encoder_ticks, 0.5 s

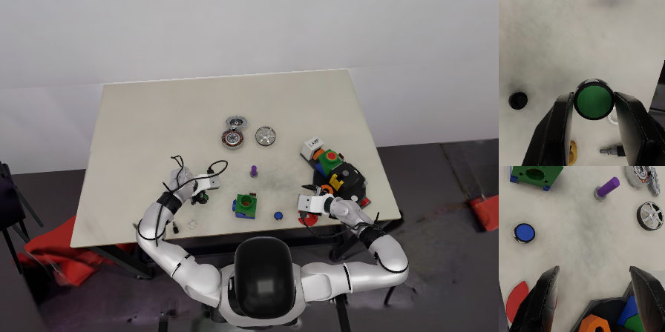R joints -35 -100 48 -19 40 -7 26, 291 -165 145, 55 58 -60, 81 -20 55, 60. L joints -87 66 -83 10 -34 37 -68, 319 170 106, 4 -25 -97, -98 -20 1, 31. Camera -100 35 1049, 49 -3 -87, -5 -100 0
1652,913,2596,1827,2501,1971,2346,60,1064,2801,1100,2161,1659,2470,1278,31

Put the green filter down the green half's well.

1652,912,2596,1831,2506,1970,2347,60,966,2677,1145,2074,1592,2681,1319,18
